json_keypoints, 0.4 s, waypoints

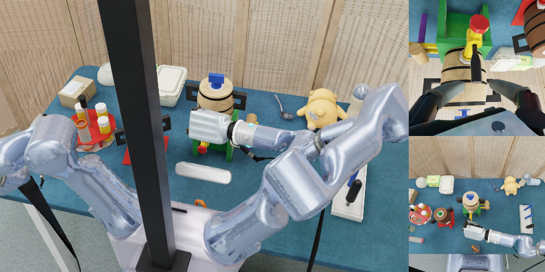R 334 20 250, 74 19 -65, -22 98 4, 29, tips 3 73 131, 5 126 138, -7 87 84, -25 86 81, -44 91 80. L 313 452 162, 59 -64 -48, 74 67 1, 37, tips 0 65 136, 1 125 145, 11 83 87, 29 84 82, 48 90 80. Camera -438 -171 1050, 67 17 -72, 24 -97 0
{"right": {"points": [245.7, -3.3, 327.6, 339.6, -4.3, 248.8, 329.0, 43.8, 251.0], "thumb": [2.8, 73.1, 131.3], "index": [5.2, 125.7, 138.5], "middle": [-6.9, 86.8, 83.7], "ring": [-25.1, 86.3, 80.8], "little": [-44.3, 91.0, 80.1]}, "left": {"points": [241.9, 529.7, 219.7, 333.9, 471.5, 161.8, 291.9, 433.4, 161.3], "thumb": [-0.4, 65.3, 136.4], "index": [0.9, 124.7, 144.6], "middle": [11.1, 82.6, 86.9], "ring": [29.0, 83.6, 82.3], "little": [47.8, 89.5, 80.0]}}

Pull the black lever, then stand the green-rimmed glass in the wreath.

{"right": {"points": [245.4, -3.1, 327.4, 340.1, -7.5, 248.6, 328.0, 47.3, 251.0], "thumb": [2.8, 73.8, 131.2], "index": [5.2, 125.0, 138.3]}, "left": {"points": [295.8, 594.7, 190.7, 390.3, 539.5, 137.5, 365.0, 508.1, 140.5], "thumb": [-0.4, 64.9, 136.4], "index": [0.9, 124.3, 144.5]}}
